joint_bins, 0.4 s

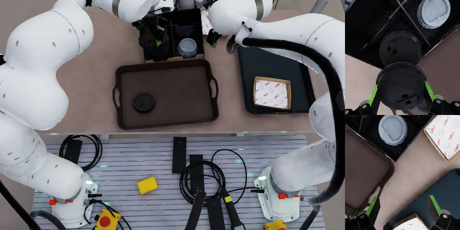R joints 17 -3 9 -117 1 116 -19, 493 -175 168, 0 0 -100, 71 -70 0, 87. L joints -22 7 -11 -107 2 115 3, 509 93 157, 0 1 -100, -57 -82 0, 75. Camera -174 29 1066, 37 -1 -93, -2 -100 1

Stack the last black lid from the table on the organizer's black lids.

128 128 128 128 128 128 128 255 128 135 128 136 130 127 125 190
